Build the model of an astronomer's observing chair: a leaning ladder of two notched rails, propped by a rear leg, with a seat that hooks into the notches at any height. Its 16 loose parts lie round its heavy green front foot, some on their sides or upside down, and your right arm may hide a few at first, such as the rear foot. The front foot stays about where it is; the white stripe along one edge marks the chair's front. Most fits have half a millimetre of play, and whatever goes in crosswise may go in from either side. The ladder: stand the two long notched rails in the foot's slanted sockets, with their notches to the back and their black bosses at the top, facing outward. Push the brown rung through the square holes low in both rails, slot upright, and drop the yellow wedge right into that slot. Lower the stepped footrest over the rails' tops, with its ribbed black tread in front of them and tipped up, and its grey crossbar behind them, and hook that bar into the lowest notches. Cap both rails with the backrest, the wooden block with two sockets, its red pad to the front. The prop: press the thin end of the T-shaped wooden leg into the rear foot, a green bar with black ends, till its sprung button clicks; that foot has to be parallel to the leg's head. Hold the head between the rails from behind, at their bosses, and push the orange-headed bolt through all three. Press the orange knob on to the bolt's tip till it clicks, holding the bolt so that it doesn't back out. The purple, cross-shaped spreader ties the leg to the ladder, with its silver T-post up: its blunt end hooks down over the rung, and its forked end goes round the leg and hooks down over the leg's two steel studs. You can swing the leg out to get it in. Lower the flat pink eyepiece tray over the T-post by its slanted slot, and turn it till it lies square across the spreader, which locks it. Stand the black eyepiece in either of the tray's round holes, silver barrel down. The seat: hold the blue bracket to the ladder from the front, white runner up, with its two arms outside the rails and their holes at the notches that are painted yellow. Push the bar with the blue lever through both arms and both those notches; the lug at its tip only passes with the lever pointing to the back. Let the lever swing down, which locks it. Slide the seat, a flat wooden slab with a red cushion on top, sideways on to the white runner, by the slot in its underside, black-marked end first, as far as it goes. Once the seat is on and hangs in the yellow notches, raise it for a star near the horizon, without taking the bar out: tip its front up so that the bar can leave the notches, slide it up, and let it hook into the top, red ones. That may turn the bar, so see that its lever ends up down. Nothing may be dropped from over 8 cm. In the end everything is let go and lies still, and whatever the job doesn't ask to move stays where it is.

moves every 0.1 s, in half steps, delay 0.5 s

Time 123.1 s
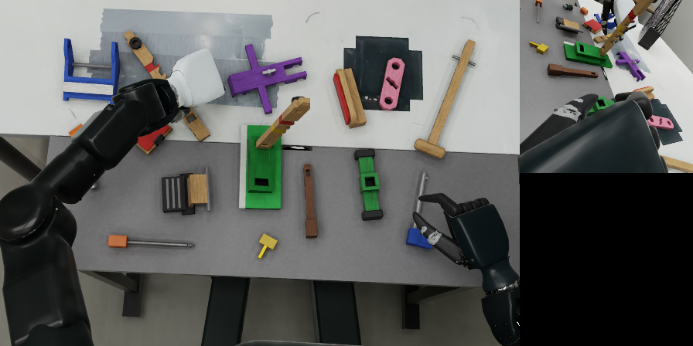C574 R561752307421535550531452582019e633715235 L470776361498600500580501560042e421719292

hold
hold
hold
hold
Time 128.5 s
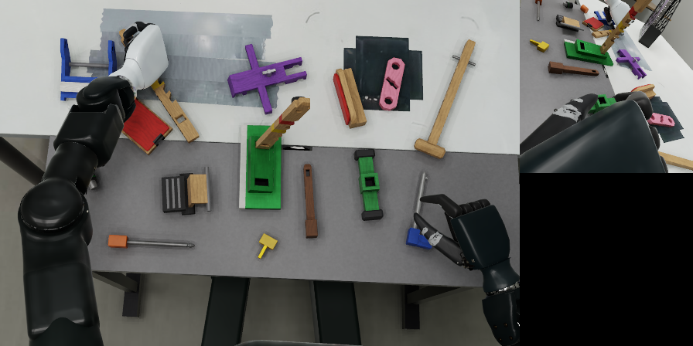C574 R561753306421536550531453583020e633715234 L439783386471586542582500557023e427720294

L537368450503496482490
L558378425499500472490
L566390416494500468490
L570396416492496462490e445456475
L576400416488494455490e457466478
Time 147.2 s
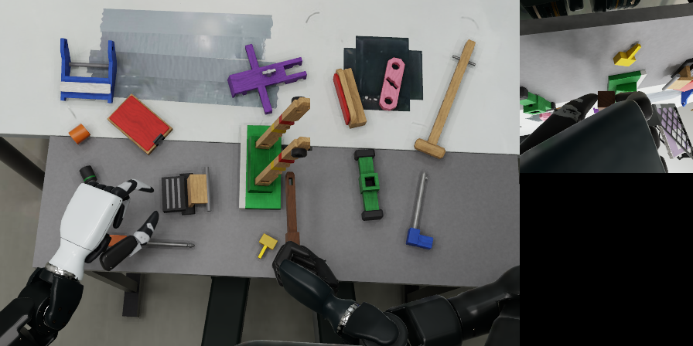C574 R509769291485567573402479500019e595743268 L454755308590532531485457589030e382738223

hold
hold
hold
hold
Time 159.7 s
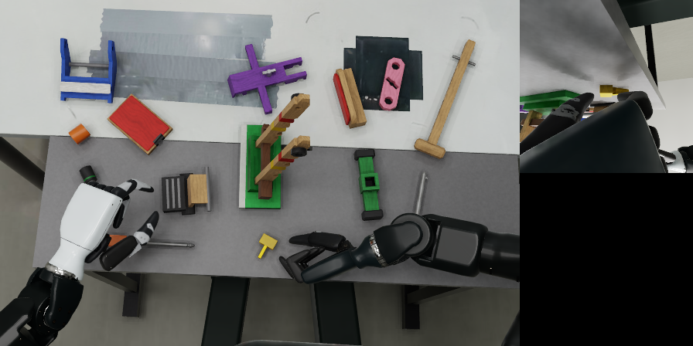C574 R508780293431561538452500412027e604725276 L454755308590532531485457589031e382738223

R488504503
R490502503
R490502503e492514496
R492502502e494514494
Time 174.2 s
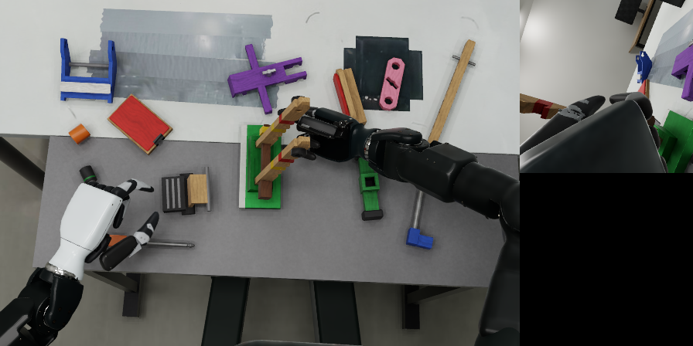C574 R505758348407485533498593536004e588711292 L454755308590532531485457589032e382738223

R497512488
R495512488
R496514492
R498516494
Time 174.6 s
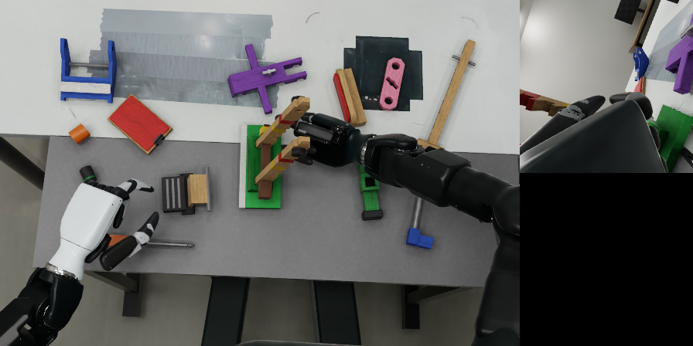C574 R504762347407484533497593536004e587714291 L454755308590532531485457589032e382738223

R498512496
R500508496
R500504496
R500504496
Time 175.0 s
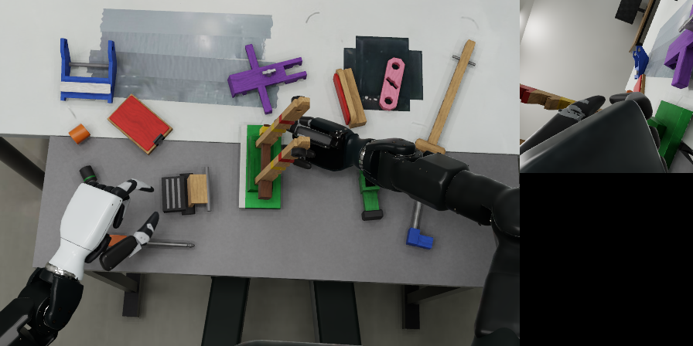C574 R504763345407484533497593536004e587715291 L454755308590532531485457589032e382738223

R500504498
R500504496
hold
hold
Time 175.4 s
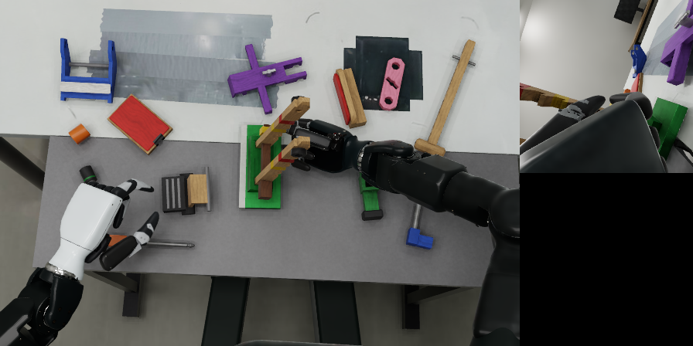C574 R504765345407484533497593536004e587716291 L454755308590532531485457589032e382738223

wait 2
R524490499500498498540
R550476501502496498540
R565468475520474491528
R570462452539454486514
R567462434545450484507
R558462423547450483500
R545462409547448485500
R539466406549448487500e551460473
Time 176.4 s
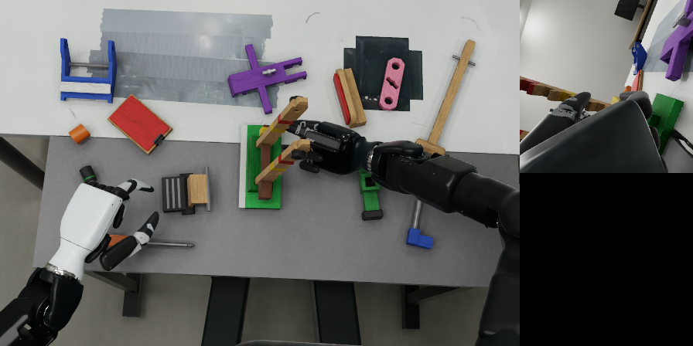C574 R508763342405485527496592538037e591714290 L454755308590532531485457589032e382738223

R533476406550448489500e548472469
R529480410550452491500
R523492413550452491500
R520494421552450491500
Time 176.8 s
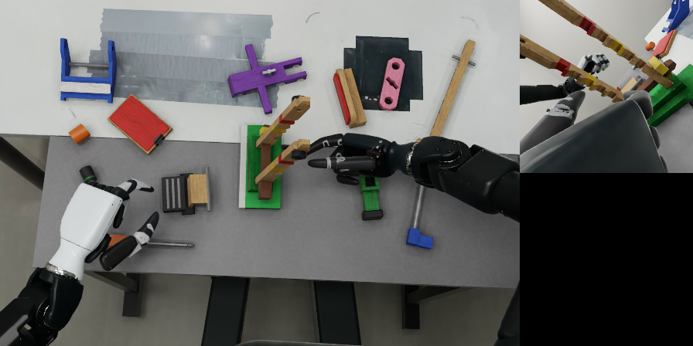C574 R519759326401495484486577562044e600705287 L454755308590532531485457589032e382738223

R513502435556452491500e523494481
R505506446556454491500e521504483
R492512462556458495500
R486518469556456493500
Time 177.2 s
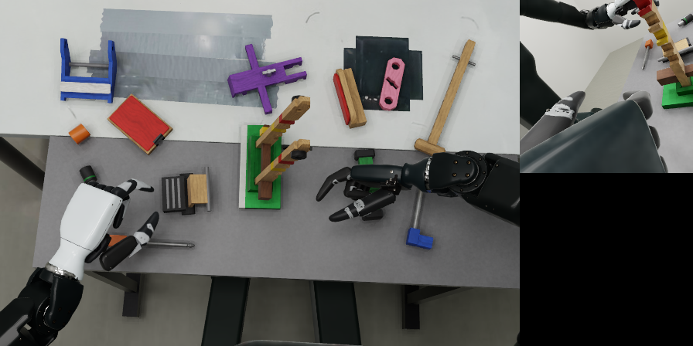C574 R525757305416517448464554576044e608699283 L454755308590532531485457589032e382738223

R473518485558456493500
R460516498560456495500e469508524
R445516517562458495500e458512532
R431512526562462497500
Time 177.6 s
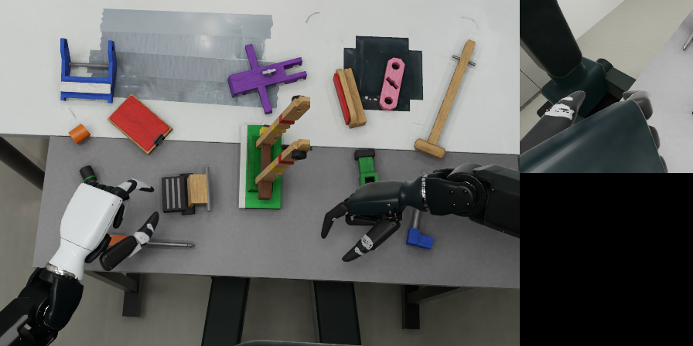C574 R528760291442548434438526574044e611696281 L454755308590532531485457589032e382738223

R416510535562464497500
R404506543564462497500
R389498554566466499500
R379494558566468499500
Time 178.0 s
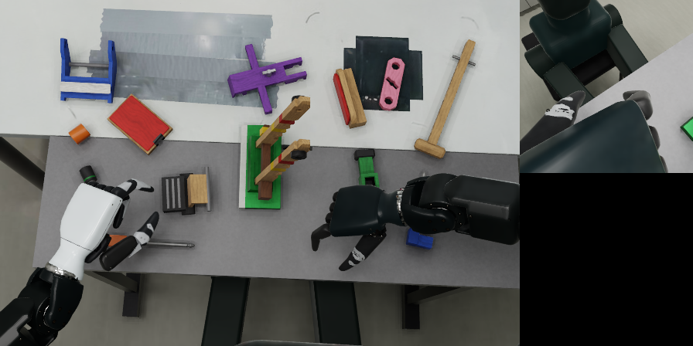C574 R524766290466578448418502557044e606697284 L454755308590532531485457589032e382738223

R373490559566472499500e390528536
R369488555564476501500e391542524
R374492541554482507500
R387500530548486507500
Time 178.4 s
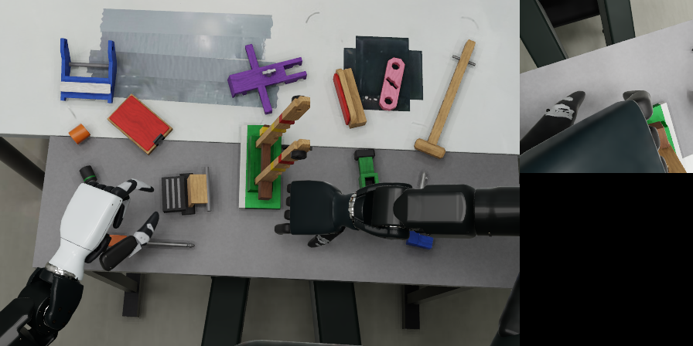C574 R509769299479596484406484531044e593699292 L454755308590532531485457589032e382738223

R421518524536490504500e438560493
R449534517522492501500e463570486
R478532507
R492516500
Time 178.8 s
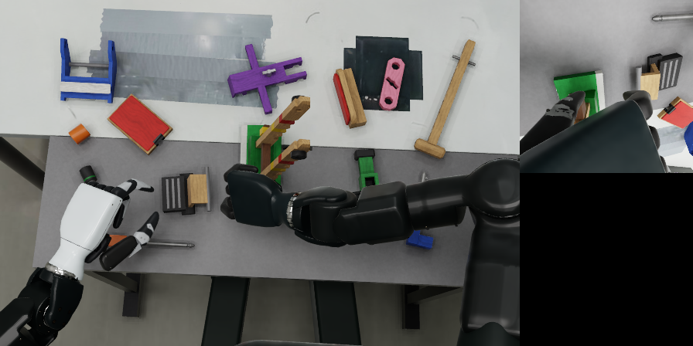C574 R487766313479593528403477504044e574704298 L454755308590532531485457589032e382738223

R494498498
R496494502
R496494502
R496494502
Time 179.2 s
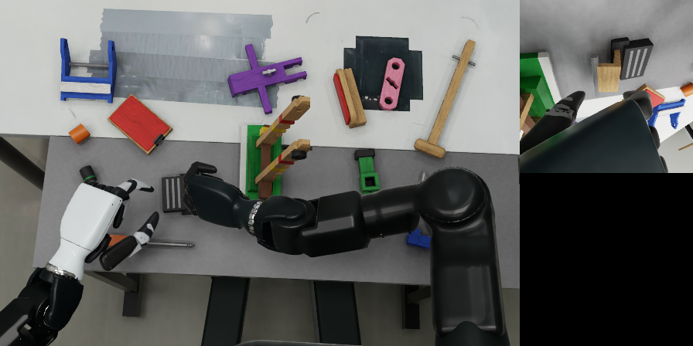C574 R473770319474584548403475492044e563713297 L454755308590532531485457589032e382738223

R498496500
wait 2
R496508508
R493516512
R493518512e499534488
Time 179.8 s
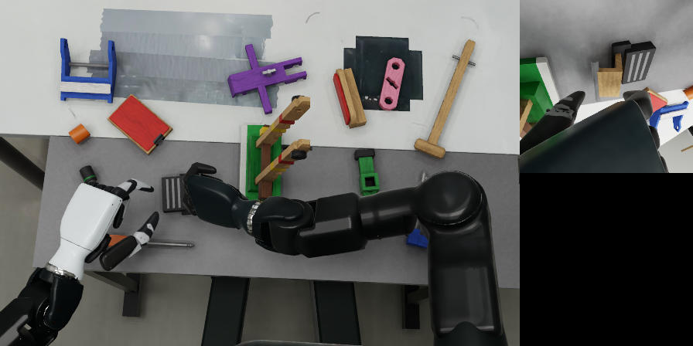C574 R473771319474584548404475492044e562715297 L454755308590532531485457589032e382738223

R494516504e503538486
R498518500
R498518504
R496516506
R496512502e499524490
R498510500e501524490
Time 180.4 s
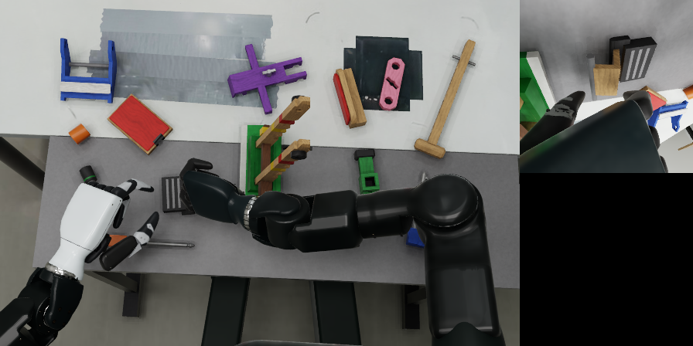C574 R471772321474583549404475491044e561717296 L454755308590532531485457589032e382738223

R498512500
R500510502
R500504500
hold
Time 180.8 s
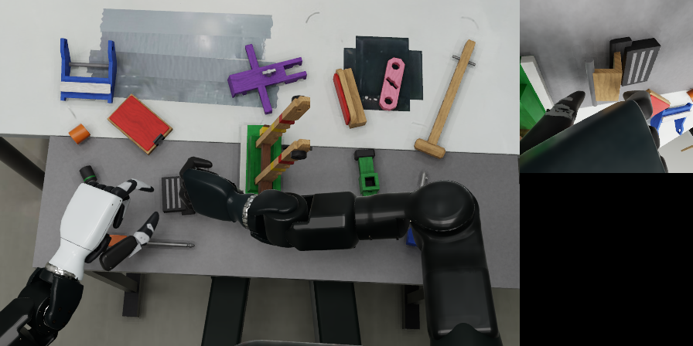C574 R471775323474583549404475492044e561721295 L454755308590532531485457589032e382738223

hold
R500504498500500500460
R502506498500500500460
R502504498500500500472
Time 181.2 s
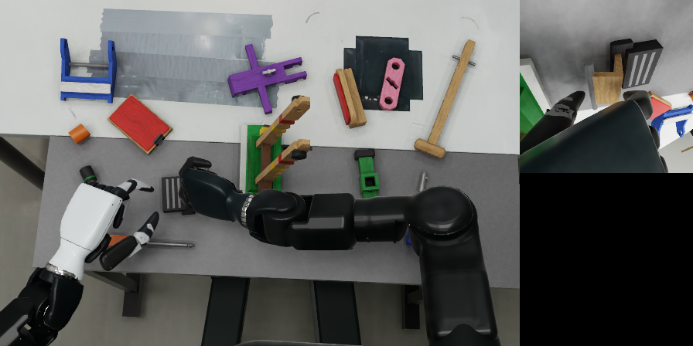C574 R470776323474584548404475492044e561723294 L454755308590532531485457589032e382738223

R502504500500500500472
R502504500500500500472
hold
R502480500494504508490
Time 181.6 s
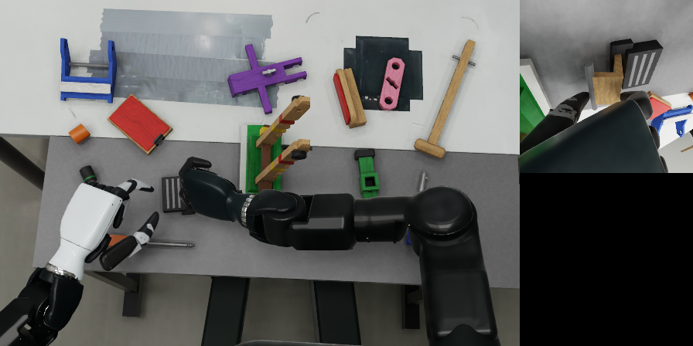C574 R470776323474583549404475492034e561724293 L454755308590532531485457589032e382738223

R502456502489508515490
R504464500478516531490
R506480502470522546490
R516504495466522544490e543582448
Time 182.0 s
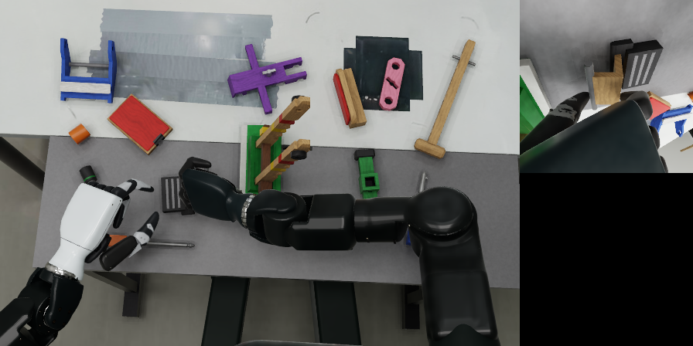C574 R470776323474583549404474492034e561724293 L454755308590532531485457589032e382738223

R519516489466522538490e537586440
R515512485470520534490
R513508481476516529490
R509502487487508517490
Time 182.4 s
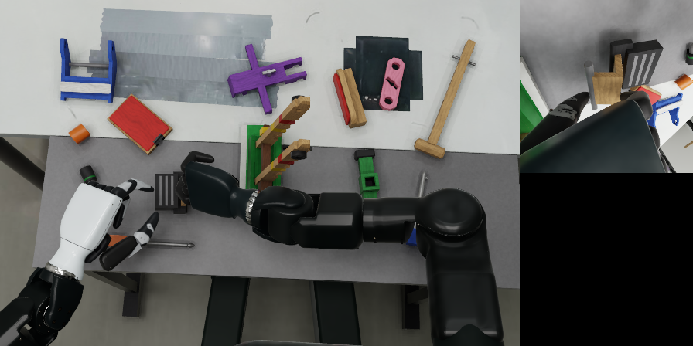C574 R469770322463583542409459501034e565726292 L454755308590532531485457589032e382738223

R506500496494504506490e507520482
Re501512490
hold
hold
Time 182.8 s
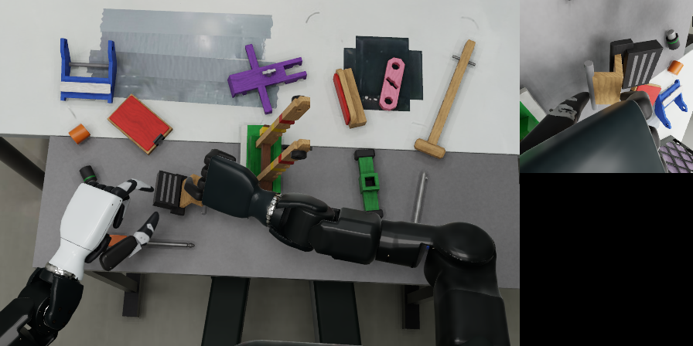C574 R472771320447579531424440522034e571739283 L454755308590532531485457589032e382738223

hold
hold
hold
L493512514482508503540
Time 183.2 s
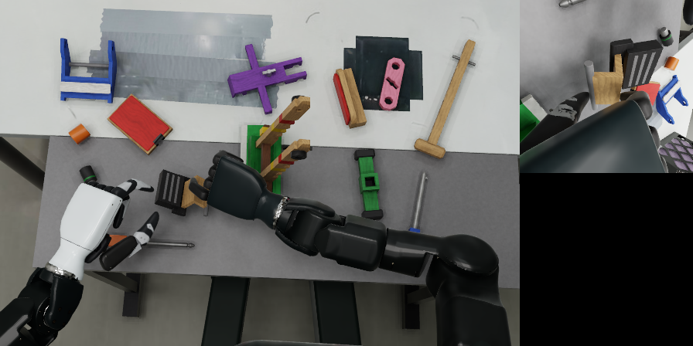C574 R473771320443577530428436527034e572743280 L454755308590532531485457589032e382738223

L484526529466514506540
L468520546459518512523
L465512550453520513508
L463506552449518515505
L465504552447514515500
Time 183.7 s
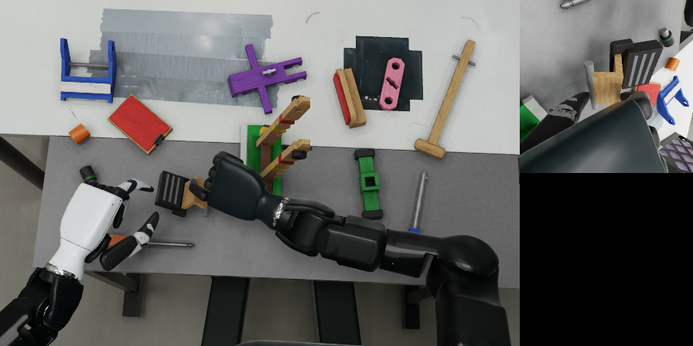C574 R473771320443577529428437527034e572743279 L455756308590533528486460591042e381737225

L480502545450510511500
L494502540456506506500
L521506523472502503500
L544512508484502501500
